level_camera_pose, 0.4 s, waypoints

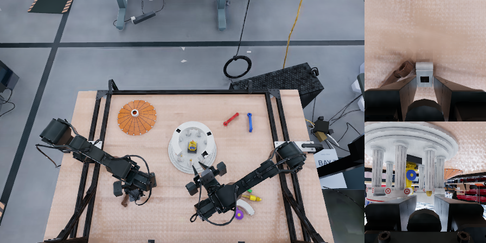R 41 928 204, -49 37 79, -85 2 -53, 26. L -221 1027 119, 6 97 -25, 97 0 23, 24. Camera 1040, -2 91 41, 100 2 0
R510732301451537579415502447026 L445757280506597475597500523024

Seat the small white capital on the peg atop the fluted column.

R514726301452544576417504445026 L445757280506597475597500523000
